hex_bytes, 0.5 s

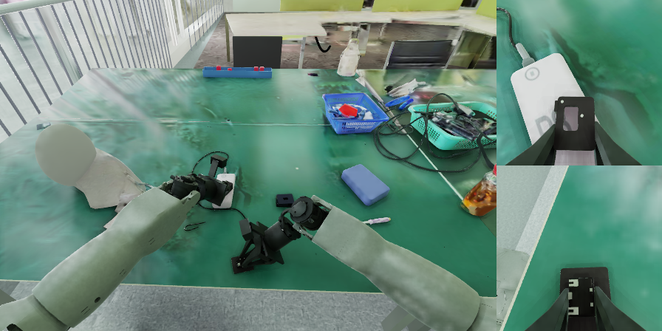R -9 603 335, -72 66 -19, -21 5 98, 21. L -80 575 570, 40 63 67, 86 -1 -51, 30. Base. Camera 624, 0 64 77, 100 0 0

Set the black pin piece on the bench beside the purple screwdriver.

8117FE7F9800800800FFF8147828188368527F8FFF800800800
